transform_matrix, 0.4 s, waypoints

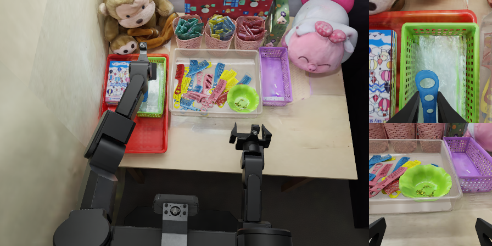R 446 -245 112, 94 -3 -34, -3 -100 0, 99. L 660 167 123, 45 4 -89, 2 -100 -3, 20. Camera 23 -27 1218, 36 2 -93, 4 -100 -1
right matrix: 0.344 -0.031 0.939 0.446 -0.012 -1.000 -0.029 -0.245 0.939 -0.001 -0.344 0.112; gripper: 0.099
left matrix: 0.894 0.021 0.448 0.660 0.004 -0.999 0.040 0.167 0.449 -0.035 -0.893 0.123; gripper: 0.020

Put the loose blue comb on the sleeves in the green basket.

right matrix: 0.344 -0.031 0.939 0.445 -0.012 -1.000 -0.029 -0.246 0.939 -0.001 -0.344 0.110
left matrix: 0.891 0.006 0.455 0.661 0.000 -1.000 0.014 0.151 0.455 -0.012 -0.890 0.129; gripper: 0.018
